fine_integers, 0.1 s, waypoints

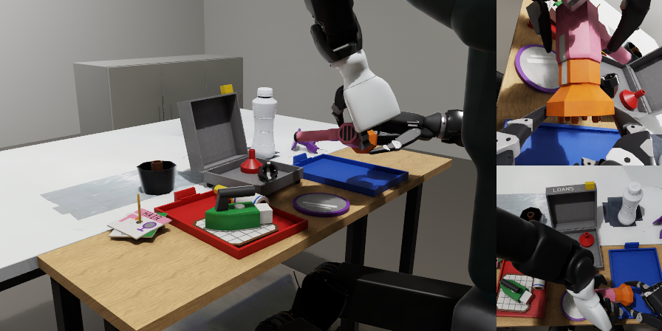R 333 -108 108, 38 81 -43, 82 -8 57, 54, tips 21 57 204, 18 131 202, 3 69 135, -20 76 137, -43 84 138. L 325 -47 134, 50 -42 -76, -80 11 -59, 57, tips 5 77 186, 9 153 181, 20 97 133, 42 104 129, 65 111 125. Camera -164 746 349, 67 -68 -29, -72 -70 0
33291,-10779,10757,-15226,-19572,-15209,5437,2138,5727,20418,1780,13077,20230,334,6863,13461,-2024,7619,13656,-4318,8405,13778,32478,-4678,13421,-17207,22283,-10221,5706,479,7651,18631,889,15303,18124,1959,9686,13263,4191,10390,12906,6470,11063,12520

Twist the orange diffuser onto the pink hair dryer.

33521,-11187,10383,-15561,-19565,-15112,829,2143,5715,20418,1781,13087,20230,334,6863,13461,-2024,7619,13656,-4316,8407,13769,32622,-4319,13552,-17406,22181,-10122,6221,492,7748,18623,891,15282,18126,1959,9686,13263,4191,10390,12906,6468,11061,12514
